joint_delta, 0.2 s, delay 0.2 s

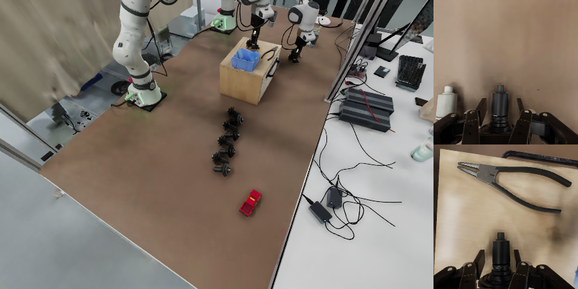R joints 29 28 22 -89 -11 115 43, 462 -23 231, 0 0 -100, 19 -98 0, 47. L joints -20 51 1 -83 1 132 -20, 681 296 23, -1 0 -100, 2 -100 0, 48. Camera 845 -1142 858, -29 49 -82, 87 49 -2

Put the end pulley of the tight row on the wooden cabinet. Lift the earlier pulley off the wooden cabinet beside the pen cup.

R498483502510507475496494 L500483500491500491500494
